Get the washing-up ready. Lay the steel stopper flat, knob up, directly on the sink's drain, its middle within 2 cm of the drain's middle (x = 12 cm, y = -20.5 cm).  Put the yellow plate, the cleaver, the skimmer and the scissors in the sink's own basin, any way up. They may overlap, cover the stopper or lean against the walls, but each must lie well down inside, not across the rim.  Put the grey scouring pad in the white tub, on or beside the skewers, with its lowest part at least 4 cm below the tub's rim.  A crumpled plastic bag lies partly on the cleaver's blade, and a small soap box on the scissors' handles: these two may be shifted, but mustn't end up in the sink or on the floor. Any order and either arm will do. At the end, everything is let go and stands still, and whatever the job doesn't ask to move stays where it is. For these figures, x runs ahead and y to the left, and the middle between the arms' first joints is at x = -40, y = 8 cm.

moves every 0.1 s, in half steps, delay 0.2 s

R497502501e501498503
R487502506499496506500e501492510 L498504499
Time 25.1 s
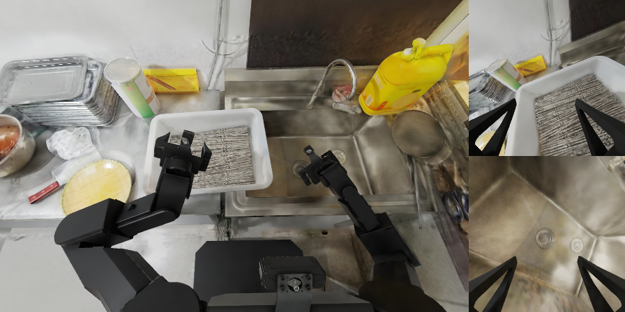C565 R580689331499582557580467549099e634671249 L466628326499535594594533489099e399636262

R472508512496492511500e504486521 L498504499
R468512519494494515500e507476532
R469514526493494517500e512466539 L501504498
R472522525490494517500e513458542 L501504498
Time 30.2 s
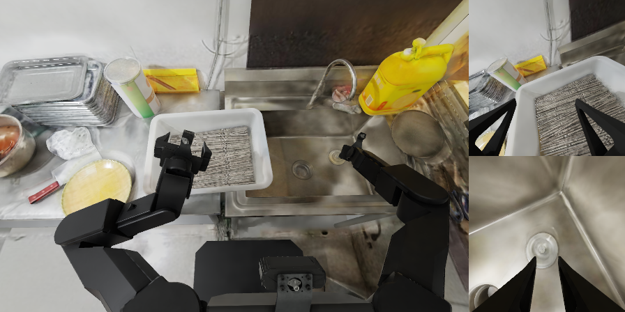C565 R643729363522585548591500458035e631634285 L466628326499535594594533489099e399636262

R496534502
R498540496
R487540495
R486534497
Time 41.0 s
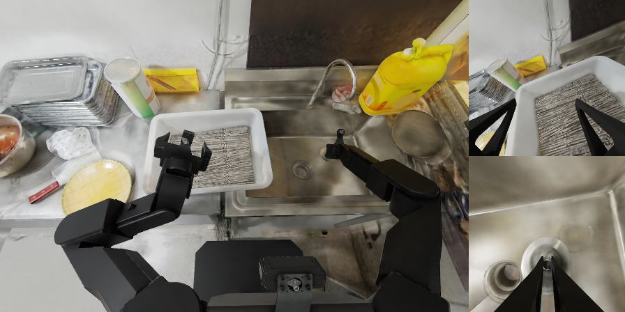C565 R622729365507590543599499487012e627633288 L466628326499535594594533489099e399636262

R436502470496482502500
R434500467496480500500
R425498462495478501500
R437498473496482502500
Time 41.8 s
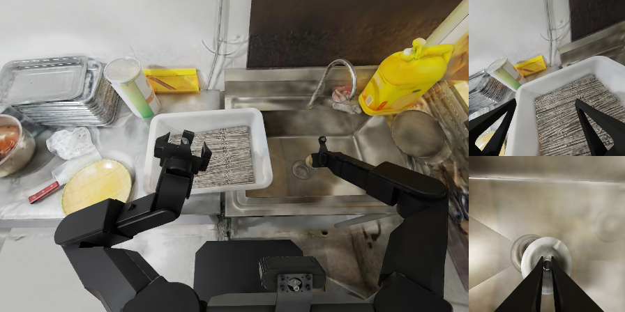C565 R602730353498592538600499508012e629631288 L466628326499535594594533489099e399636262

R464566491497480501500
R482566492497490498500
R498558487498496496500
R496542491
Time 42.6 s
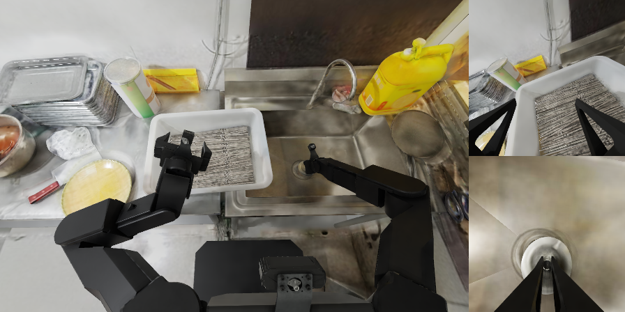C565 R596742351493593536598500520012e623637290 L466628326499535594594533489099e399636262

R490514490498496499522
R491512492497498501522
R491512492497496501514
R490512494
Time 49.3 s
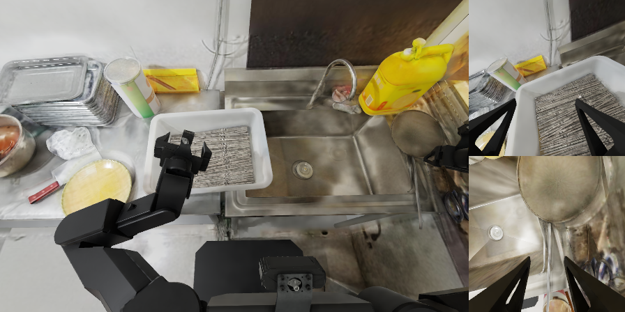C565 R676660323509594533597500475055e663598231 L466628326499535594594533489099e399636262

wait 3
R501526514
R505552528
R507570532
R512566532
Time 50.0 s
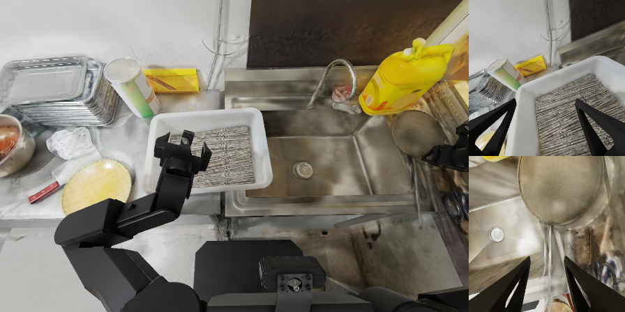C565 R676664325508594534597501476055e662599233 L466628326499535594594533489099e399636262

R516556525
R517550519
R515540511
R512532507
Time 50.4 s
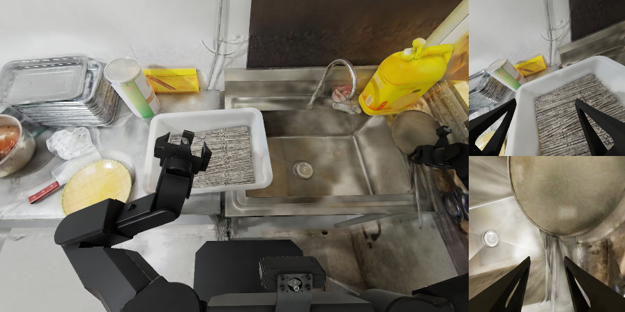C565 R677676331508594533597500476055e660600244 L466628326499535594594533489099e399636262

R508528507
R507528508
R504518505
R504504500
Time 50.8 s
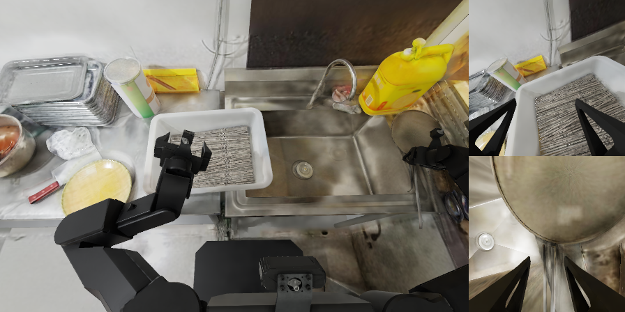C565 R678683333508594533597500476055e659602249 L466628326499535594594533489099e399636262

R503496499503500499460
R504496498503500499460
R502498497500500500460
R501498498500500500481
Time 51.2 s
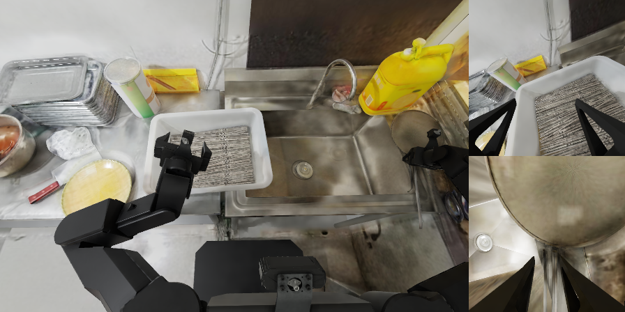C565 R678685334508594533597500476030e658603251 L466628326499535594594533489099e399636262

R504498498500500500491
R504498498500502500491
R504498498500502500491
R499466495
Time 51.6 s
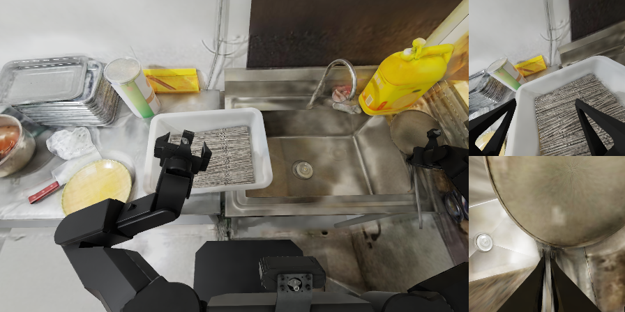C565 R678685334508594533597500476009e658603251 L466628326499535594594533489099e399636262

R495434493
R479408481505488499491
R473394466510480499491
R466392443510474503491
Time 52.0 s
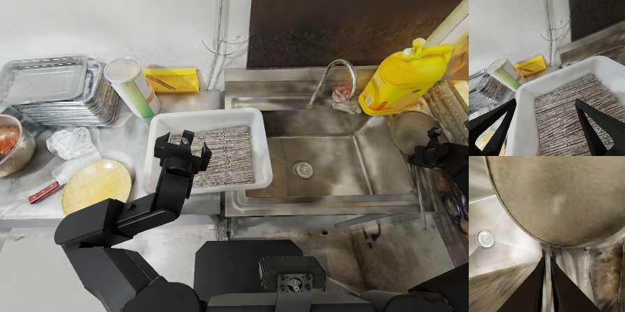C565 R676680332508595529597499477009e659602248 L466628326499535594594533489099e399636262

R456398436509466501491
R467430465509478501491
R483462497511492501491
R495480509507498500491
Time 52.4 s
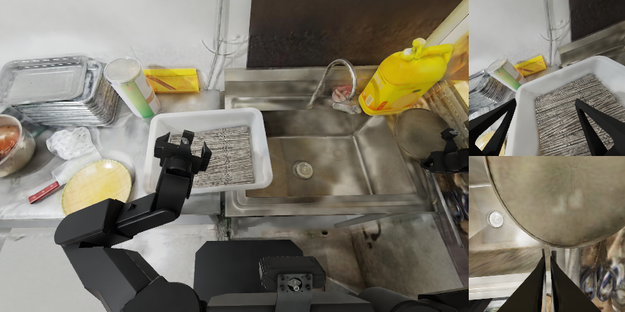C565 R671665320502595530600500494009e663599231 L466628326499535594594533489099e399636262

R497480510505500499491
R497482510505500499491
R497480510507498500491
R497480510507498500491
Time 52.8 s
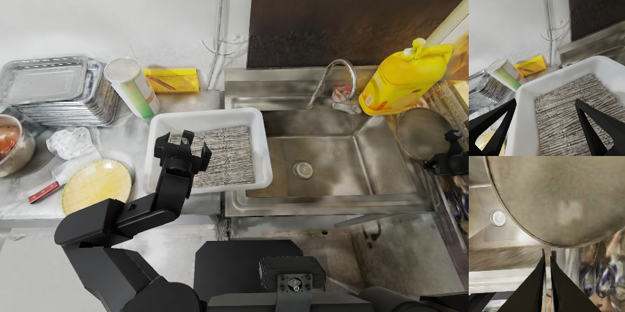C565 R671664318501595531600500495009e663599227 L466628326499535594594533489099e399636262

R497482510505498499491
R498482508
R498482508
R498482508505500499491
R497482510505500499491
R497482510505498499491
R495482509505498499491
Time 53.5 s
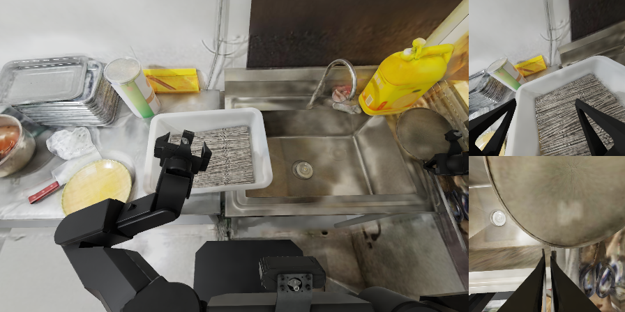C565 R671664318501595531600500495009e663599227 L466628326499535594594533489099e399636262

R497482510505498499491
R467480502507486500491
R437482494505474499491
R429480491505472499491
R433482492507472500491
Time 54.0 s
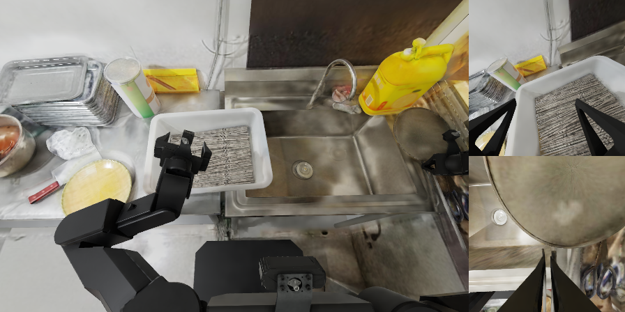C565 R667664319500595531600500501009e663599227 L466628326499535594594533489099e399636262

R437482494507470500491
R445484496505476499491
R440486507506474497491
R430488513508470498491
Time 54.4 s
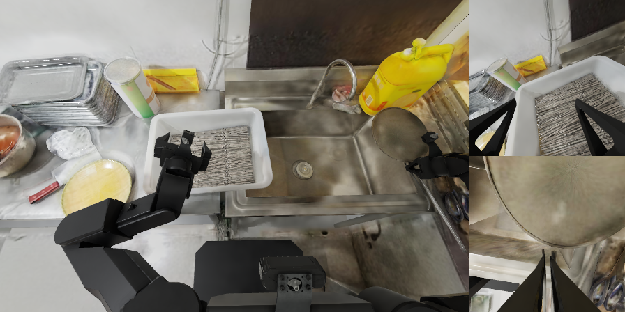C565 R653663317493595531598501521009e663599226 L466628326499535594594533489099e399636262

R442488513508476498491
R434492522506472497491
R432494530505468496491
R437494529505472496491
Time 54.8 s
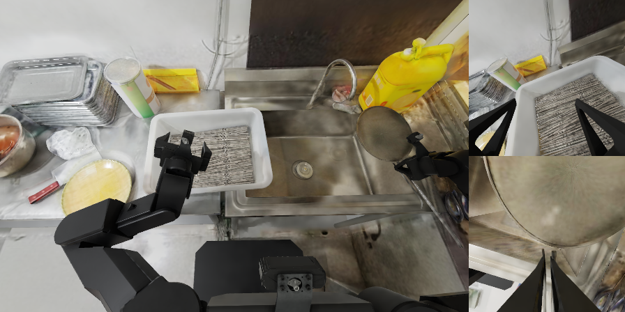C565 R643663318488594531593500536009e663599228 L466628326499535594594533489099e399636262

R438494531506474497491
R440496532506472497491
R443498532506474497491
R442498536506474497491
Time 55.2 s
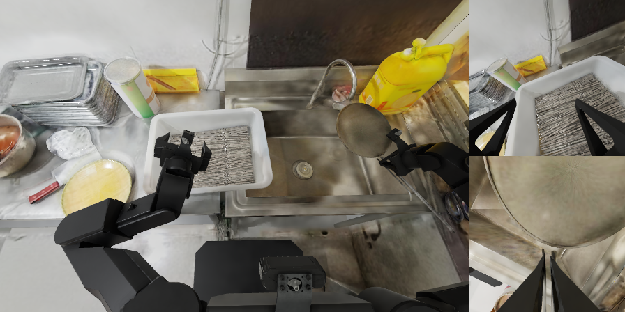C565 R631664323484594530584498553009e662598237 L466628326499535594594533489099e399636262

R443498534505472496491
R452498535505476496491
R449496537506476497491
R449498537506474497491
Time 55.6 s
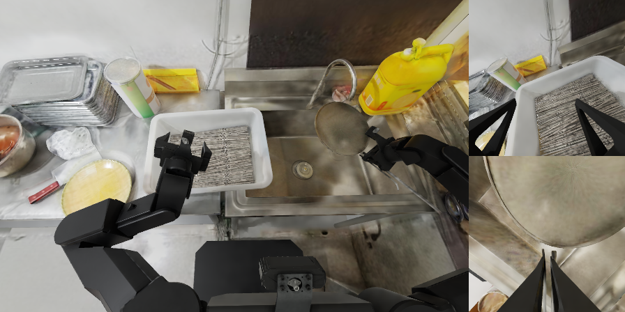C565 R618666329479594527572496570009e659598247 L466628326499535594594533489099e399636262

R452498535506478497491
R450506536506478497491
R450516536506476497491
R450518536504478498491
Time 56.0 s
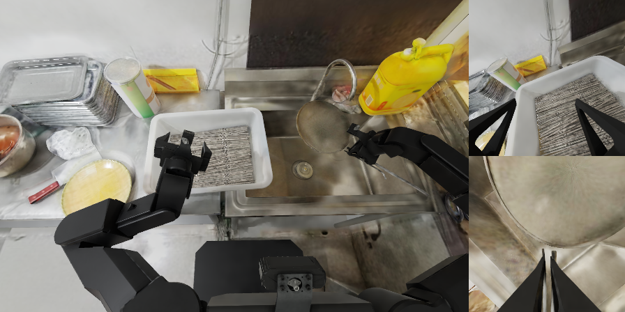C565 R607667334476594525558493581009e654598258 L466628326499535594594533489099e399636262

R460534526504486498491
R476552521504492498491
R482566511501494498491
R491540508
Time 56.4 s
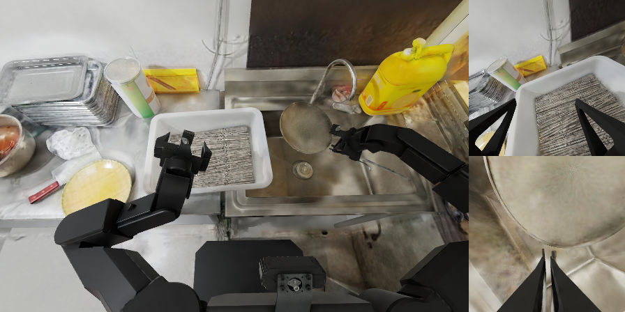C565 R597674340473593524546491589009e649600268 L466628326499535594594533489099e399636262

R493536505
R495548509
R493568505
R491548499
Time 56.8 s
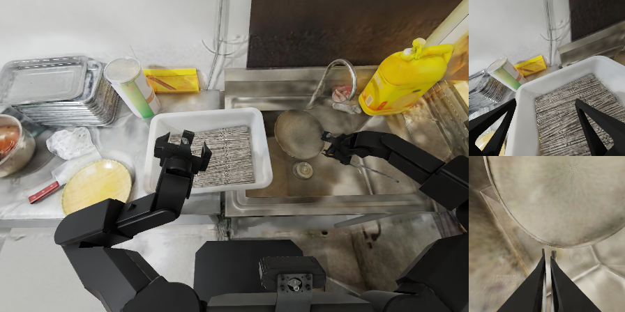C565 R595685340473593523544490589009e646605273 L466628326499535594594533489099e399636262

R494542503
R496548511
R495564509
R494548499
